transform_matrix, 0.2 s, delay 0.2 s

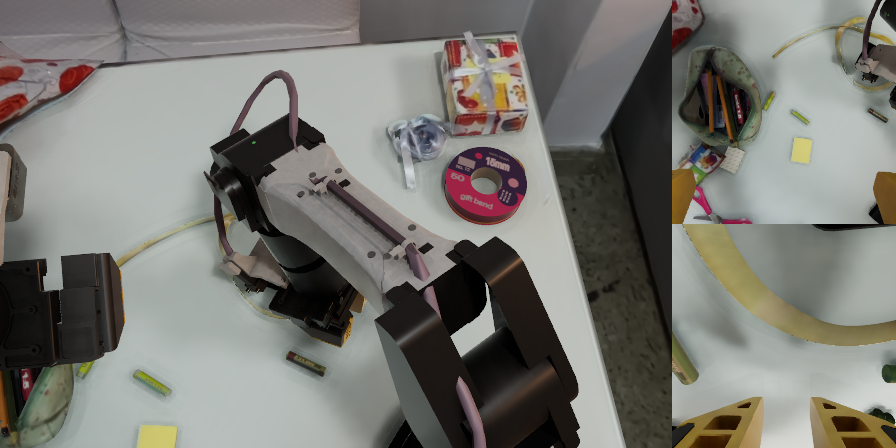R 345 -5 33, -17 -28 -95, 85 -53 0, 23. L 272 228 301, 44 0 -90, 0 -100 0, 94. Camera 60 32 786, 46 -4 -89, -9 -100 0
right matrix: 0.496 0.851 -0.173 0.345 0.804 -0.526 -0.277 -0.005 -0.326 -0.002 -0.945 0.033; gripper: 0.023
left matrix: 0.898 0.004 0.440 0.272 0.003 -1.000 0.003 0.228 0.440 -0.001 -0.898 0.301; gripper: 0.094

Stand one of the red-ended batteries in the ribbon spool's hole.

right matrix: 0.496 0.857 -0.141 0.327 0.822 -0.515 -0.241 0.034 -0.279 0.003 -0.960 0.052; gripper: 0.022
